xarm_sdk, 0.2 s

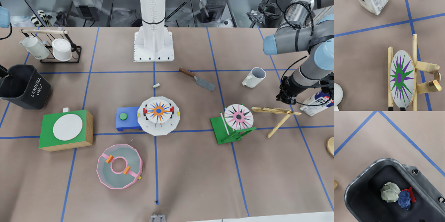R 368 -652 216, 0 0 -100, -72 -70 0, 55. L 525 563 204, -7 20 -98, 98 -17 -10, 12. Camera 852 -1 823, -41 6 -91, 6 100 4
right.set_servo_cartesian([368.2, -652.2, 216.1, -180.0, 0.0, -45.9])
right.set_gripper_position(538)
left.set_servo_cartesian([525.2, 563.0, 204.5, -174.1, -10.4, 79.4])
left.set_gripper_position(119)

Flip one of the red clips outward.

right.set_servo_cartesian([368.3, -652.4, 215.9, -180.0, -0.1, -45.9])
right.set_gripper_position(542)
left.set_servo_cartesian([530.5, 545.0, 203.7, -174.0, -10.0, 76.4])
left.set_gripper_position(123)
